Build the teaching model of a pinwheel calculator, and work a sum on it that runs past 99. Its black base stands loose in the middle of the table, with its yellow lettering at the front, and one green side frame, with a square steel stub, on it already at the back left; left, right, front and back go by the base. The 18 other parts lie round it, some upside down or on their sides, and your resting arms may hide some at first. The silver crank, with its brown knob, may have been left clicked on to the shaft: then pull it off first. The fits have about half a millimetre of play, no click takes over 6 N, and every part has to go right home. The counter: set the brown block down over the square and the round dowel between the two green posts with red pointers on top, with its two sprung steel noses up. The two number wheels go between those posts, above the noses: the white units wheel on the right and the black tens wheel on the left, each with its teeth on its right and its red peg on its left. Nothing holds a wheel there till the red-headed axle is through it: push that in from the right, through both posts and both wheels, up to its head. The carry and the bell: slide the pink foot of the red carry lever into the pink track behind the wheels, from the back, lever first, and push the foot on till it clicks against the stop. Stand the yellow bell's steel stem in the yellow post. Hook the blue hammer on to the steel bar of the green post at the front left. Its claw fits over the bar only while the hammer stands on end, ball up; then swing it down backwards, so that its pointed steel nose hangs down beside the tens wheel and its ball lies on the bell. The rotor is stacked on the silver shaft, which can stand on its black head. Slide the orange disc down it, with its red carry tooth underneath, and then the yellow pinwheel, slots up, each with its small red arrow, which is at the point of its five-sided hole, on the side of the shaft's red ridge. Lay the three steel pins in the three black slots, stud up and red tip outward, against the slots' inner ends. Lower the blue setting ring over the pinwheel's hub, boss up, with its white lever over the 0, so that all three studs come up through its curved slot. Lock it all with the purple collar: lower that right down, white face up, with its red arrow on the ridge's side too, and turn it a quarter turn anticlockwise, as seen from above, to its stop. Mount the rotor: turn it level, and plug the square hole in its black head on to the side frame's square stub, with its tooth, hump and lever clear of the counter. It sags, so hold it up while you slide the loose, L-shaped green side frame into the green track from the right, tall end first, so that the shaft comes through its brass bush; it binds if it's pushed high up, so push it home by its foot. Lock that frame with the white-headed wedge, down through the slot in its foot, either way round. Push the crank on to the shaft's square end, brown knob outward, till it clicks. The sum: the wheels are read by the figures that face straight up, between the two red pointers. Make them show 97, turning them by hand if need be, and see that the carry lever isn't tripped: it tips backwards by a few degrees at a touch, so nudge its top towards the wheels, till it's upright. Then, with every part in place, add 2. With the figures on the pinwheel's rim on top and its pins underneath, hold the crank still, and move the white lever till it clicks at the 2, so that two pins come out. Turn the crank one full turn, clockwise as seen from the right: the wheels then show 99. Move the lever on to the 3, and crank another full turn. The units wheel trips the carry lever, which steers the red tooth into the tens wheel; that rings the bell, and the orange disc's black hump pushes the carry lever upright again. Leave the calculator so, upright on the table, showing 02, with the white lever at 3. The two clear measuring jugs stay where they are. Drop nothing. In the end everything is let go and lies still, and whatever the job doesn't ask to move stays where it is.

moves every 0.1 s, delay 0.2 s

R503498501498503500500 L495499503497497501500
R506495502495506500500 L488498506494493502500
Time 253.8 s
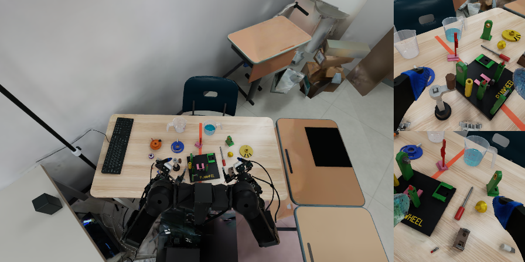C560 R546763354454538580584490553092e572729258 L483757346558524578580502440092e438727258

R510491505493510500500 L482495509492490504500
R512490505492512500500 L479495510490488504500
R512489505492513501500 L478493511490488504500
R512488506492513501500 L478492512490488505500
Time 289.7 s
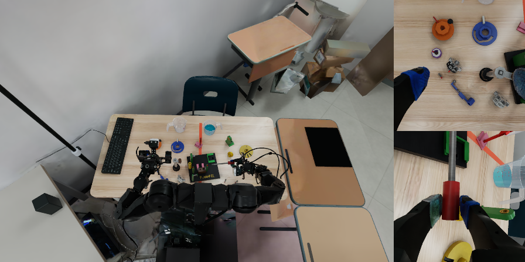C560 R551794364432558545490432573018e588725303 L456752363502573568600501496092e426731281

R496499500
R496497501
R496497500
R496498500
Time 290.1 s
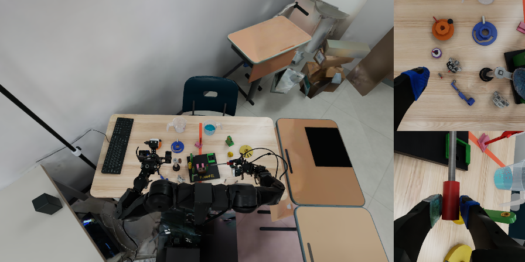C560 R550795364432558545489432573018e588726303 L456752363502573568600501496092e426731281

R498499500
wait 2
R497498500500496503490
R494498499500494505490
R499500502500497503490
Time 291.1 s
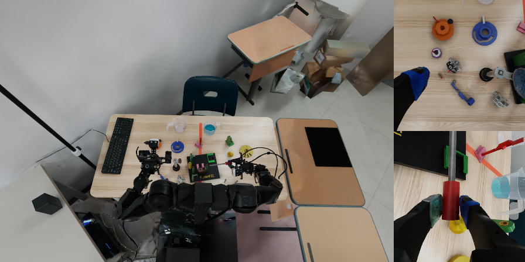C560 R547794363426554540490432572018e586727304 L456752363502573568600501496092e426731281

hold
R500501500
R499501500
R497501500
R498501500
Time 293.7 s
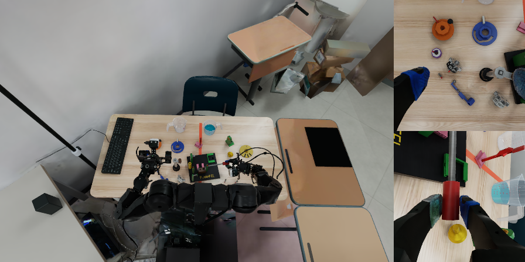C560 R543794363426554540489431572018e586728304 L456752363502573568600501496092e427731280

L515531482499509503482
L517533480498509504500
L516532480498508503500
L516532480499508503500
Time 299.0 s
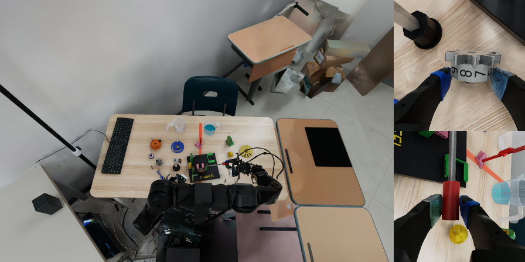C560 R543794363426554540489431572018e586728304 L482813339520570568579529447042e444740271

L500500500500500500460
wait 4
L500486500
L500473500
L502455501
L500446500
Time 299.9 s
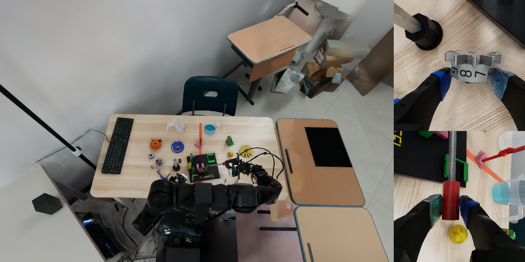C560 R543794363426554540489431572018e586728304 L482810339520571568579529446042e442739270

L503441502501501498490
L505442502499502498490
L512455505495508499490
L519467509491512499490
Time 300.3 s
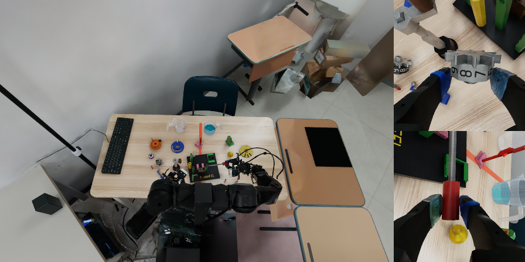C560 R543794363426554540489431572018e586728304 L482790339520572567579529446042e437734268

L520480514490513499490
L521487518492514499490
L520494516491514499490
L521497515490513499490
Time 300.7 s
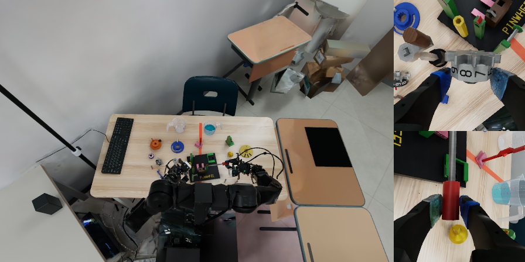C560 R543794363426554540489431572018e586728304 L488779340531581550568518429042e435736276

L521497516490513500490
L522497515490514499490
L521498514489514499490
L520499514489513500490
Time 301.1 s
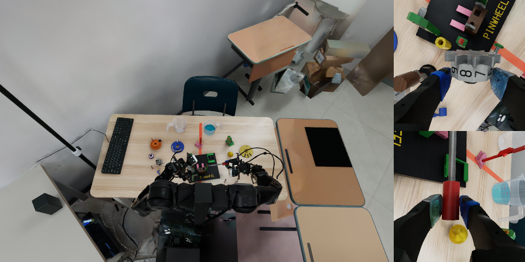C560 R543794363426554540489431572018e586728304 L496778343539587528552504415042e439743292

L521498514489513500490e507492549
L521498513488513499490e506487550
L518499514489514501490
L518499514489513501490
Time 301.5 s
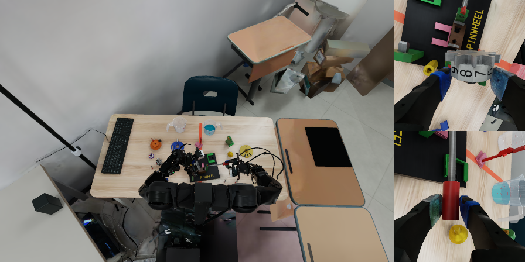C560 R543794363426554540489431572018e586728304 L504777345544590503534487407042e445743309

L520506511489512499490
L516513510491510500490e517485530
L508511504494505501490e504485521
L502511503
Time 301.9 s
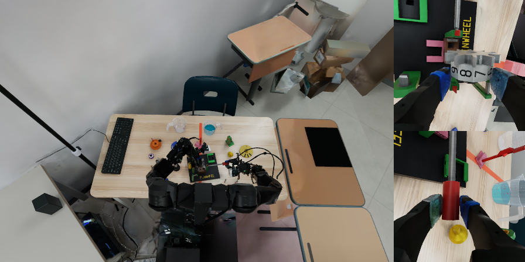C560 R543794363426554540489431572018e586728304 L511778349543588482516473405042e452739323

L502513502
L500516500
L503512498e497494505
L502510497e494492507
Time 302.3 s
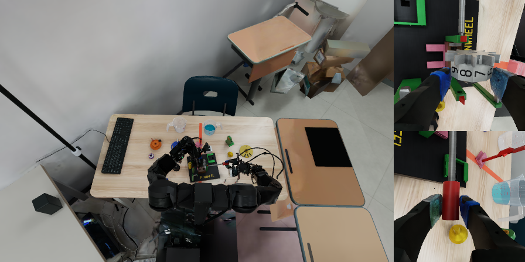C560 R543794363426554540489431572018e586728304 L512782351541589479514471405042e454736328

L498508500
L499507502
L500507501
L501508500e498494506
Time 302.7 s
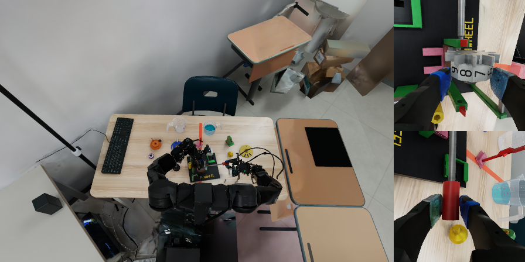C560 R543794363426554540489431572018e586728304 L513787350541588477514470406042e453735329

L502506499e498493506
L499502501
L499500502
hold
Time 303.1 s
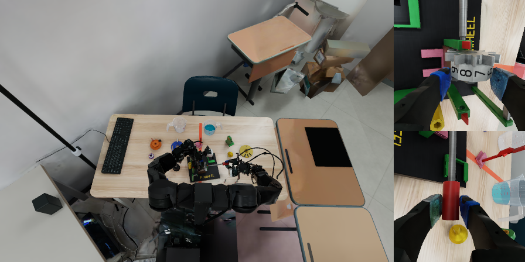C560 R543794363426554540489431572018e586728304 L513789350541588477513470406042e453733330

hold
hold
L500500501
L500502501500499500490
L501503501
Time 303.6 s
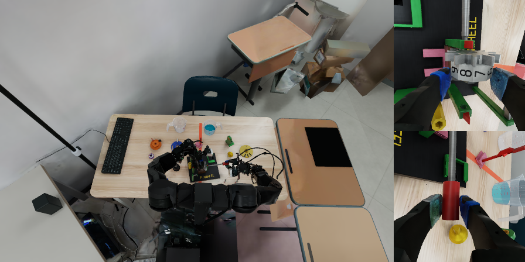C560 R543794363426554540489431572018e586728304 L513789350541588477513470406042e453733330

L501504501501499501490
L500505501
L502504499
L501504499
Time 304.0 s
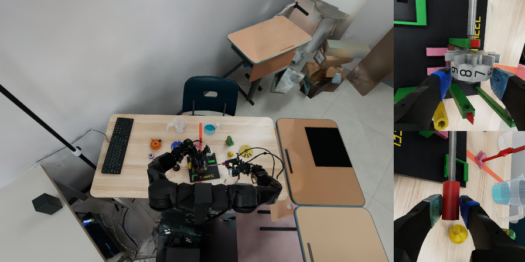C560 R543794363426554540489431572018e586728304 L513790351541589479515470406042e453733330

L501504499
L501504499
L501504498
L501505498
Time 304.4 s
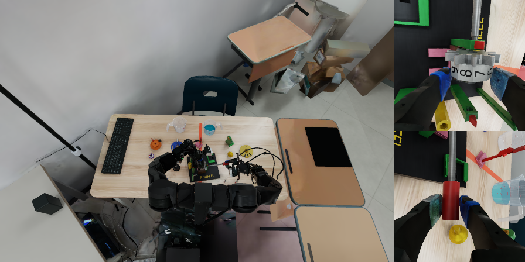C560 R543794363426554540489431572018e586728304 L513791352541589480516471406042e454733331

L501505498
L501504497
L501502498
L500502498
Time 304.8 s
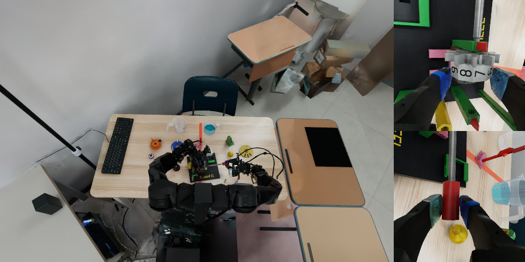C560 R543794363426554540489431572018e586728304 L513792352541589480516471406042e455734331

L500502498
L500502498
L500501498
hold
hold
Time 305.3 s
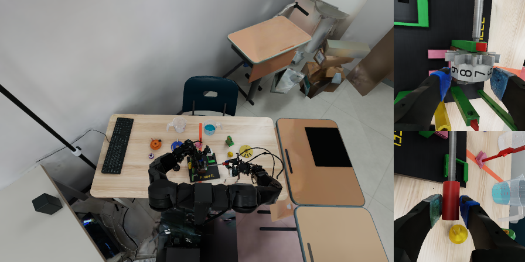C560 R543794363426554540489431572018e586728304 L513792352541589479516471406042e455734330

hold
L500501499
L500501498
L500501498
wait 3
